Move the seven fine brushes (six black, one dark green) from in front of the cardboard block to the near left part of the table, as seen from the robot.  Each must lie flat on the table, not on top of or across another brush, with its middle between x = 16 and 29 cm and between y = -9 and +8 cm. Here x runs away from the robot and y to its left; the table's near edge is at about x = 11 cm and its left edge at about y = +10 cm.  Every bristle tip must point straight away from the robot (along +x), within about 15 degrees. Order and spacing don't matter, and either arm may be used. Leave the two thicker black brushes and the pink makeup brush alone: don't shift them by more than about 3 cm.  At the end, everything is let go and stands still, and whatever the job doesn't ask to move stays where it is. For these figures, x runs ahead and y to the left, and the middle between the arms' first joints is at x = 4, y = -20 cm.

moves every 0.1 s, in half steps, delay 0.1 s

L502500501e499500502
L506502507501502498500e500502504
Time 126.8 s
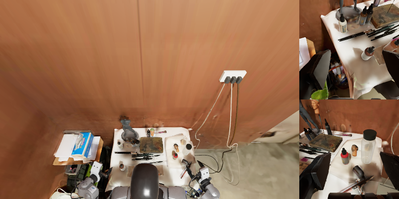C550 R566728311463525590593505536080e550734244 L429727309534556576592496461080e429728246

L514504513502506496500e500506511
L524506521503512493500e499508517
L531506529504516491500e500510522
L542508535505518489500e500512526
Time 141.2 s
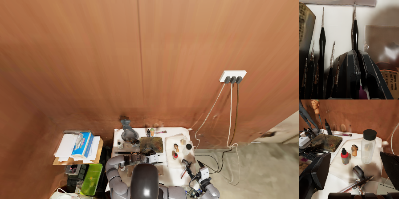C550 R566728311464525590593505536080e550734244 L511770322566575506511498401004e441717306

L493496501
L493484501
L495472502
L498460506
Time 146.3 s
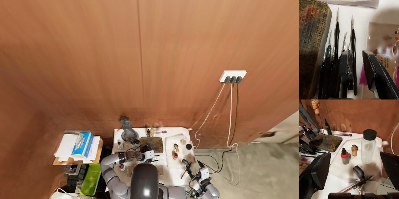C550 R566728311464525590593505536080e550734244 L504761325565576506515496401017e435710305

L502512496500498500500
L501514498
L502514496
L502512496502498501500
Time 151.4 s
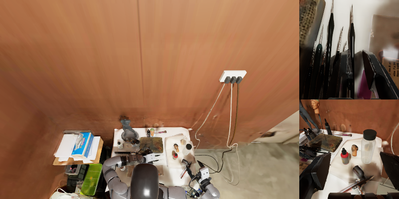C550 R566728311464525590593505536080e550734244 L505770324564576510518498402018e437716304

L500506489
L500508489
L501508492
L501510492
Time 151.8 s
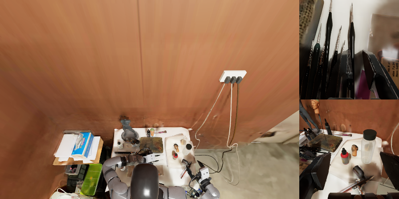C550 R566728311464525590593505536080e550734244 L505770323564576510518498402018e437716304

L499510493
L496510494
L496510494
L496510494
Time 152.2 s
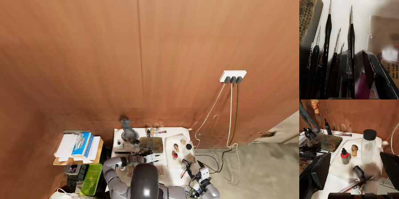C550 R566728311464525590593505536080e550734244 L506770323565575510518498402018e437716304

L494510493
L494510493
L494510493
L494510493
L494510493
L494510493
L494510493498500504482
L494508493498500504482
L493508497498500504493
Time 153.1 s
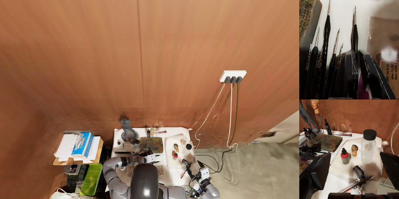C550 R566728311464525590593505536080e550734244 L507770323566574510517498402006e437716304

L492508499
L492508499
L492508499
L492498499
L491486501
L491474501
L497462503
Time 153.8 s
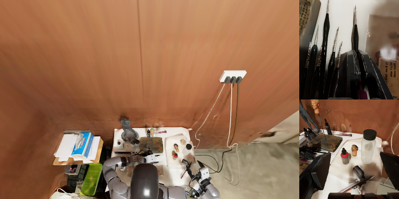C550 R566728311464525590593505536080e550734244 L505770322564576509517498401004e437716304

L505464504
L507476505
L505486504
L506488507
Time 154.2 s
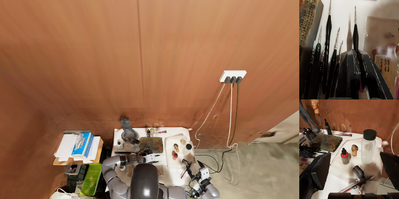C550 R566728311464525590593505536080e550734244 L505767322563577509517497402004e436714305

L506488507
L506488507
L506488507
L506488507
L506490507
L506490507
L505492504
L505492504
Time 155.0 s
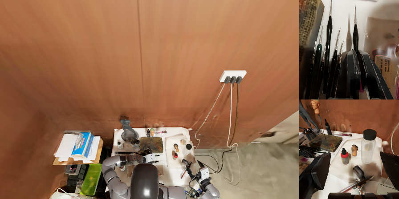C550 R566728311464525590593505536080e550734244 L505766322564577509517497402004e436713305

L505492504
L505492504
L505492504
L503494503
L502496501
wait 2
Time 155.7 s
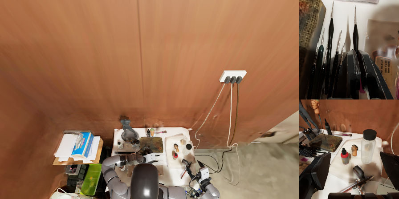C550 R566728311464525590593505536080e550734244 L505765323564576509517498402004e436713305

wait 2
L485478509497502501497
L471458518494504499497
L450448526489502500497
L440452529487500499497
L449466524490498498497
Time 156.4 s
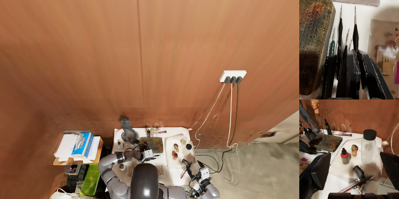C550 R566728311464525590593505536080e550734244 L499758327564576507516495401004e432707304

L462478518494496498497
L470488513496496498497
L470488515
L469486517498494499497
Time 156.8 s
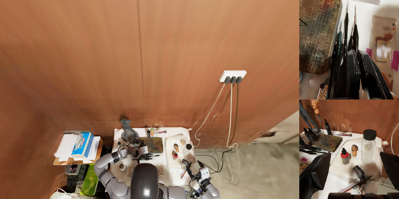C550 R566728311464525590593505536080e550734244 L492754329565576504518490402004e428703301

L469488517
L468490515500494500497
L467492512500492500497
L465492511500490500497
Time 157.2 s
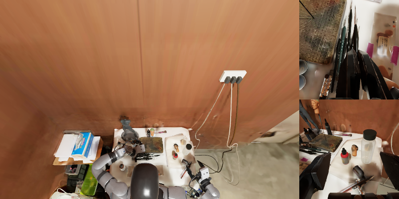C550 R566728311464525590593505536080e550734244 L487752331565575505521489403004e426701299

L466492509500492500497
L466494507497492501497
L467496506497492501497
L465498505497490501497
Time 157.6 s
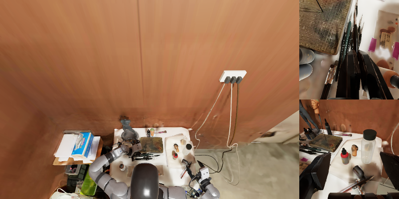C550 R566728311464525590593505536080e550734244 L482751332565576508525489404004e424699296

L463498506500488500497
L462500503500488500497
L464500502498488499497
L465498500498490499497
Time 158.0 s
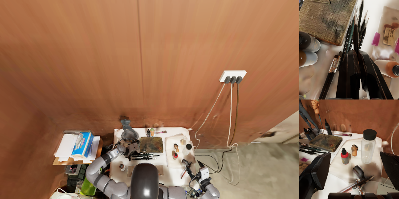C550 R566728311464525590593505536080e550734244 L475750333564576512531489406004e421698292

L467498501498490499497
L463500500498488499497
L465502500498486499497
L461502499498484499497
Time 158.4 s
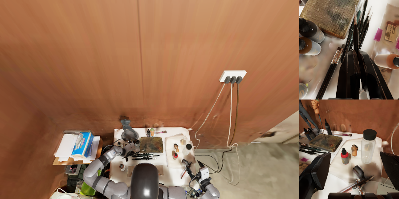C550 R566728311464525590593505536080e550734244 L469749333563576516537489408004e419696288

L464502498498484499497
L464502498500486500497
L466502498500486500497
L465502496500484500497
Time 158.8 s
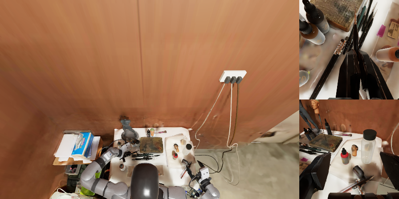C550 R566728311464525590593505536080e550734244 L464749333562575521543489410004e418694285

L464504493498482499497
L462506492497482501497
L462508492497482501497
L461510490497482501497
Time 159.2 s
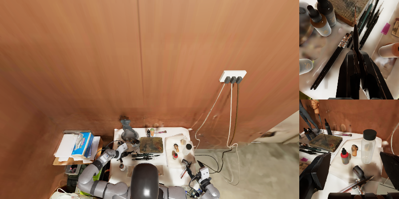C550 R566728311464525590593505536080e550734244 L458748332560575527551490415004e417692281

L465510490496482500497
L465510490497482501497
L463510489497480501497
L459512485497478501497
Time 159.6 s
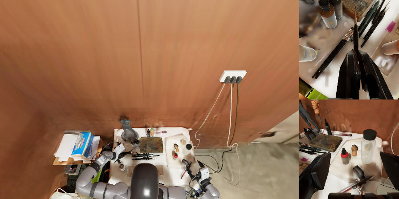C550 R566728311464525590593505536080e550734244 L453748332557575533559490420004e416691277

L461512485496478500497
L463512484496478500497
L464514482497478501497
L463516480497476501497
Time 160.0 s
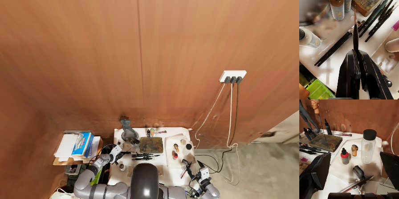C550 R566728311464525590593505536080e550734244 L448749330553575539568490427004e416688274

L463518480497474501497
L463518480497472501497
L471516481497480501497
L472516479497480501497
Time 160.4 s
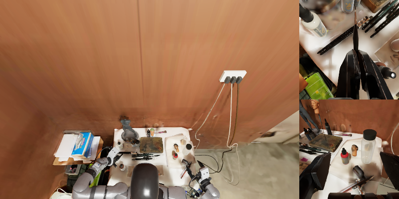C550 R566728311464525590593505536080e550734244 L443750328547575547577491436004e416686270

L471520477497478503497
L465524470495472502497
L469524471495474502497
L469524470497472503497
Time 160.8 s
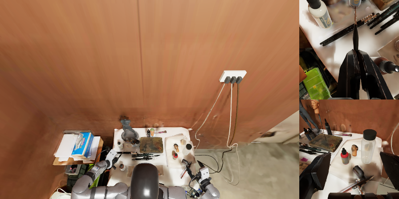C550 R566728311464525590593505536080e550734244 L440752325541575552584492446004e417685268

L470526468496472505497
L469526465496470505497
L471526466497474503497
L472528464495474502497
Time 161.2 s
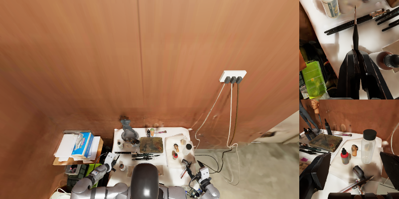C550 R566728311464525590593505536080e550734244 L436754322532574559591494458004e417683267

L473530462494472504497
L473530460493470506497
L475528461494472504497
L475530461494474504497
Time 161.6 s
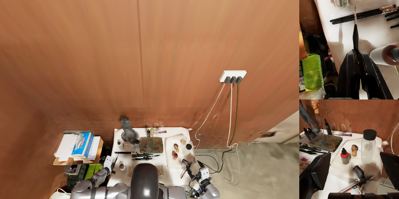C550 R566728311464525590593505536080e550734244 L433757319522574563596495472004e417684267

L478532460494474504497
L480532459494476504497
L483528462494480504497
L484528465494484504497
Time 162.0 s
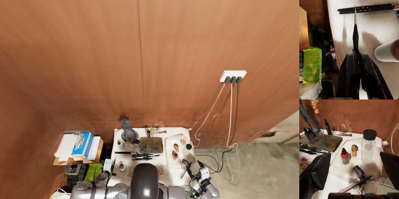C550 R566728311464525590593505536080e550734244 L431760315511574566599496487004e416685268

L486528466492486503497
L486530466492486503497
L484528467491488505497
L485528470491490505497
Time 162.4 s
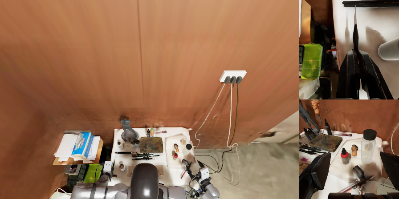C550 R566728311464525590593505536080e550734244 L430763313507574567600496493004e416688269

L486526472491492505497
L488528471492494503497
L488526471492496503497
L486524472492496503497
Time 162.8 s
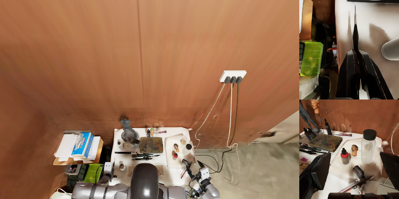C550 R566728311464525590593505536080e550734244 L430765313504574567600497498004e415690270

L488520473491498505497
L489520474491498505497
L489522474491500505497
L491522475492500503497
